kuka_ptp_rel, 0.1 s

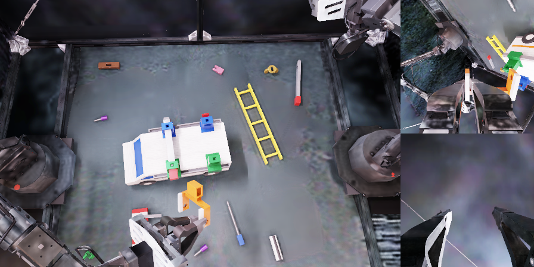R joints -51 -28 31 150 -35 36, 345 -270 311, 79 27 -54, -33 94 -1, 50. L joints -42 4 15 66 61 40, -163 24 255, 37 -80 -48, 52 60 -60, 6. Camera -188 29 822, 34 -2 -94, -3 -100 1

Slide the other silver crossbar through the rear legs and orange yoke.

R: PTP_REL {A1 -0.14, A2 0.30, A3 0.78, A4 1.49, A5 -1.06, A6 0.82}
R: GRIP(50.5)
L: GRIP(0.0)
